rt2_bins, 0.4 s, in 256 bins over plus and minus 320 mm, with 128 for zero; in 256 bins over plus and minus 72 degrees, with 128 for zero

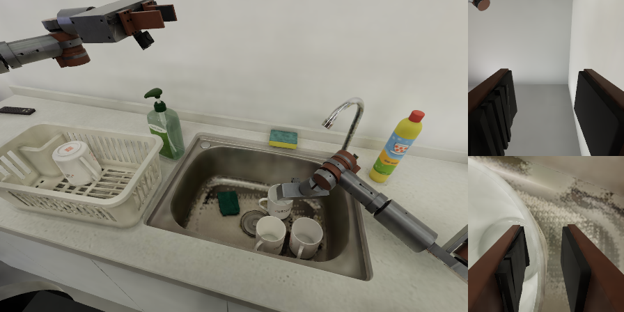R 693 -60 -129, 47 15 -87, 31 -95 0, 21. L 576 268 448, -9 -99 11, 99 -8 6, 34. Base. Head 15 42. Camera 148 22 536, 71 19 -68, 25 -97 0

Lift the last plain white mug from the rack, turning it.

0 127 129 131 128 128 128 145 128 128 128 128 128 128 134 128 128 128 128 128
